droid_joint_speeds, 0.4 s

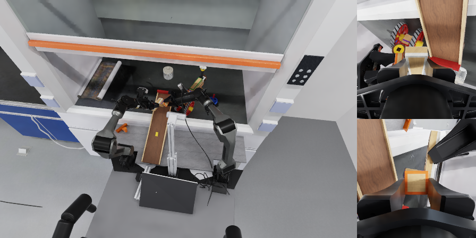R joints 35 104 -89 60 54 6, 295 97 185, 3 86 -51, -7 51 86, 31. L joints 0 61 -49 -47 53 33, 267 167 180, 54 -58 -61, 39 81 -43, 31. Camera -461 -101 1108, 57 10 -82, 17 -98 1

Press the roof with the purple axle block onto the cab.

[0.01, 0.01, 0.00, -0.01, -0.03, 0.02, 0.82, -0.02, -0.01, 0.01, 0.01, -0.02, -0.02, 0.81]
